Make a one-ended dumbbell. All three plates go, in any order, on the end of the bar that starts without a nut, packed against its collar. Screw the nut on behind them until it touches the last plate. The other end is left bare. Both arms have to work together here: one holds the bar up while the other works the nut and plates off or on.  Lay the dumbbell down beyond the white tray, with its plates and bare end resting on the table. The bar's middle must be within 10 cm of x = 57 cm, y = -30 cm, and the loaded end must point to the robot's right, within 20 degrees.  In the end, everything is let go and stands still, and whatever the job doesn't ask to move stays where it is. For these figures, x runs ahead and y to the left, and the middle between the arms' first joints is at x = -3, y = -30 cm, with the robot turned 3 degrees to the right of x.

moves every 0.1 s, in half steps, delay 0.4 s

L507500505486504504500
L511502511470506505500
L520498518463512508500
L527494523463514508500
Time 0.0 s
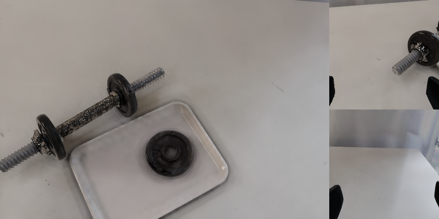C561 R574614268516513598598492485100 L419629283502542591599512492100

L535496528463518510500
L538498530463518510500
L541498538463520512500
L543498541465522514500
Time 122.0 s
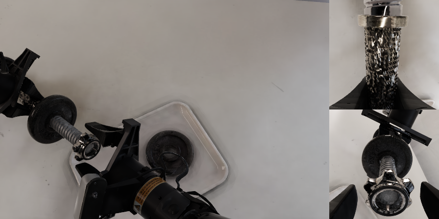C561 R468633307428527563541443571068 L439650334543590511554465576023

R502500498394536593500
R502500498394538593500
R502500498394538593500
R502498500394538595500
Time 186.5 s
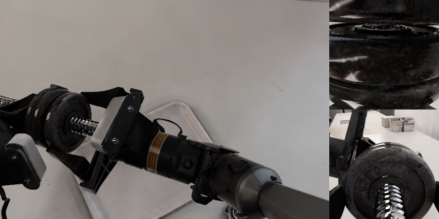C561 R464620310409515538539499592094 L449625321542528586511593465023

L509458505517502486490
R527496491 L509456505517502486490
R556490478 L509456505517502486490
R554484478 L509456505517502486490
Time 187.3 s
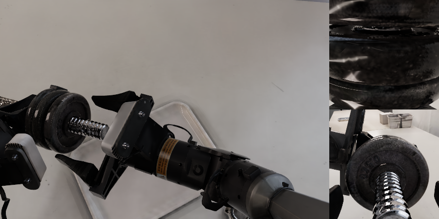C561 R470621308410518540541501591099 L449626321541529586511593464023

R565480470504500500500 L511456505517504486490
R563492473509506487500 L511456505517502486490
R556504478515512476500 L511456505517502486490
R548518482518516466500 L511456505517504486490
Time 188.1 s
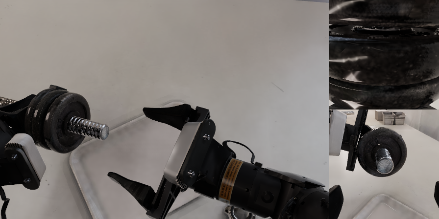C561 R490618300415524546545489589099 L449626322541529586511593464023

R549534486513512452500 L511456505517504486490
R551534486509510453500 L513456505517504486490
R551536484505508451500 L513456505517504486490
R553536484500504450500 L513456505517504486490
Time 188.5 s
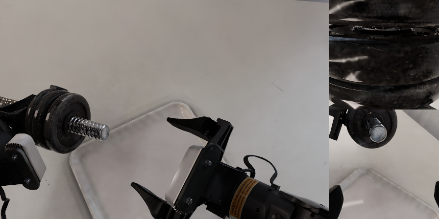C561 R498623298428539557548469582099 L449626321541529586510593464023

R552538482496502450500 L511456505517502486490
R554538482490502451500 L511456505517502486490
R553534484489500453500 L511456505517502486490
R551530486483498456500 L511456505517504486490
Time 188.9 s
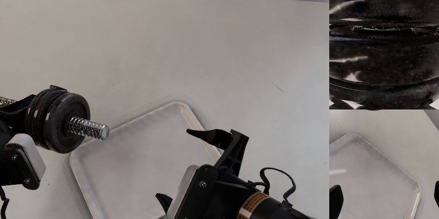C561 R507629296444555562541453578099 L449626321541529586510593464023

R549528486479496458500 L511456505517504486490
R546528483472494463500 L511456505517504486490
R549532484466496466500 L513456505517504486490
R551536486460494470500 L513456505517504486490
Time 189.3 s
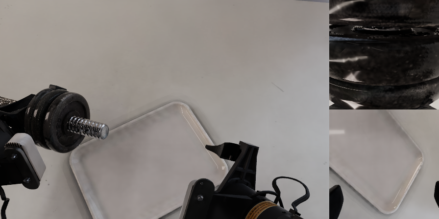C561 R517637292463573558527449582099 L449626322541529586511593464023

R551536484459496474500 L513456505517504486490
R533524490470496483500 L511456505517504486490
R529520491473498489500 L511456505517504486490
R528518495473498493500 L513456505517504486490
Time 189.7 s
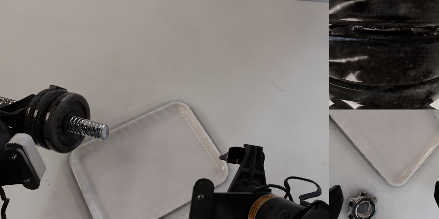C561 R524642289477588542515461591099 L449626322541529586511593464023

R528518495471498493500 L513456505517504486490
R520514496479500494500 L513456505517504486490
R516510496482500498500 L511456505517504486490
R514510498482500500500 L511456505517504486490
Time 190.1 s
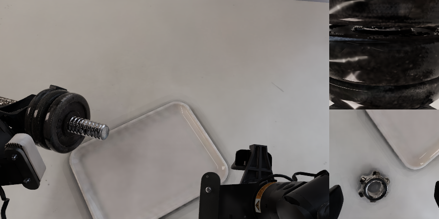C561 R530646287484595525510476597099 L449626321541529586511593464023

R514510498482500500500 L513456505517504486490
R516510496482500500500 L513456505517504486490
R516510496482500500500 L513456505517504486490
R514510498484500500500 L511456505517504486490
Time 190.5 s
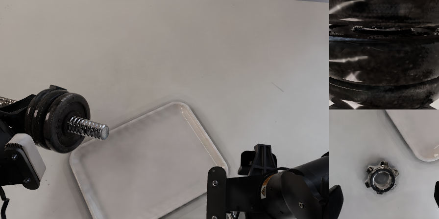C561 R533648286485598514509487599099 L449626321541529586511593464023

R510506501488502499500 L511456505517504486490
R506502501494502499500 L513456505517504486490
R502500504 L513456505517504486490
R502500504 L511456505517504486490
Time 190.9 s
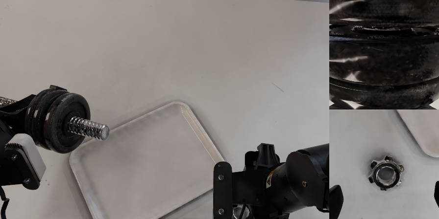C561 R535649285485599505509496600099 L449626321541529586511593464023

R502500504 L511456505517502486490
R502500504 L513454505517504486490
R502500504 L511456505517504486490
L511456505517502486490
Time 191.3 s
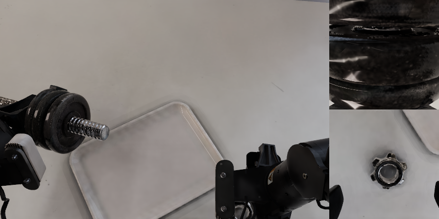C561 R535650285485599503509499600099 L449626321541529586510593464023

L511454505517504486490
L511456505517502486490
L511456505517502486490
L511456505517504486490
L511456505517504486490
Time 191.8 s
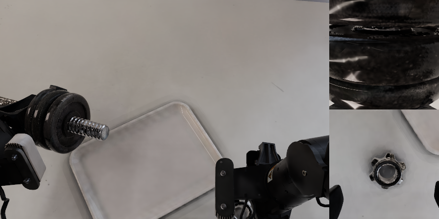C561 R535650285485599502509499600099 L449626321541529586511593464023

L511456505517504486490
L513456505517504486490
L513456505517504486490
R498514500499510492464 L513456505517504486490
R494526501496522486464 L511456505517504486490
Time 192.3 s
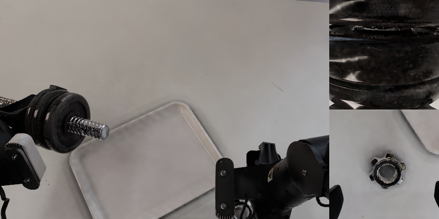C561 R535650285485599502510499600099 L449626321541529586511593464023

R490536503496528482479 L511456505517504486490
R489536505498528482500 L511456505517504486490
R491524507503518488500 L511456505517504486490
R491520507503510492500 L513456505517504486490
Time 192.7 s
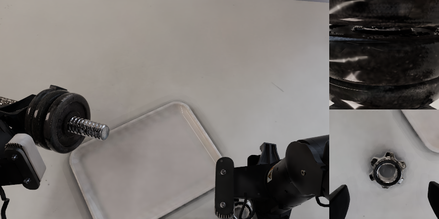C561 R536651284489599501516501599067 L449626321541529586511593464023

R493520507504504496500 L513454505517504486490
R493520507 L513456505517504486490
R493514505 L511456505517502486490
R492514503 L511456505517502486490
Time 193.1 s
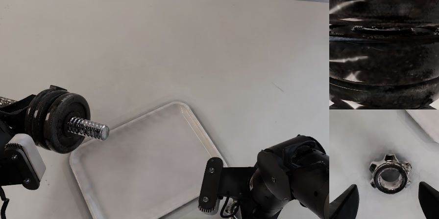C561 R535656284498600499529502596064 L449626321541529586510593464023

R494516501 L511456505517502486490
R494520499 L511456505517504486490
R496520496 L511456505517504486490
R498514496 L511456505517504486490
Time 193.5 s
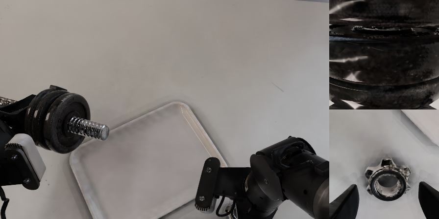C561 R535659285499600499530501595064 L449626321541529586511593464023

R498510496 L513456505517504486490
R498506496 L513456505517504486490
R498506496 L513456505517504486490
R497506494 L511456505517504486490
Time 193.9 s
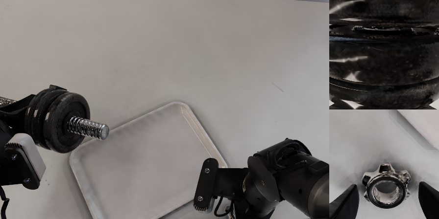C561 R535661286499600500530501595064 L449626321541529586511593464023

R497506494 L511456505517504486490
R498504496 L513456505517504486490
L513456505517504486490
L513456505517504486490
